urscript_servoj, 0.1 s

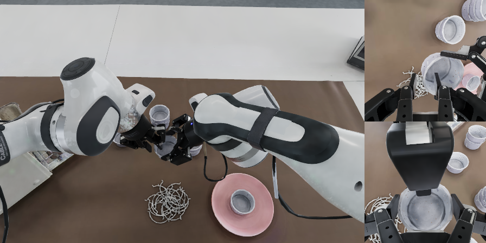R joints 27 10 9 -118 62 143 -99, 488 58 162, 2 71 -71, 100 -3 0, 77. L joints -19 -1 -14 -125 -22 134 -20, 484 87 169, 3 -33 -94, 7 -94 33, 32. Camera 151 16 792, 56 -2 -83, 0 -100 2
servoj([0.4626, 0.1788, 0.1632, -2.0616, 1.0829, 2.5006, -1.7230]) # right
rq_move(32) # right
servoj([-0.3348, -0.0147, -0.2424, -2.1749, -0.3876, 2.3321, -0.3441]) # left
rq_move(162) # left

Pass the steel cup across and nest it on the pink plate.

servoj([0.4611, 0.1689, 0.1624, -2.0734, 1.0837, 2.4961, -1.7237]) # right
rq_move(149) # right
servoj([-0.3186, -0.0551, -0.2243, -2.1386, -0.3791, 2.2419, -0.3301]) # left
rq_move(164) # left
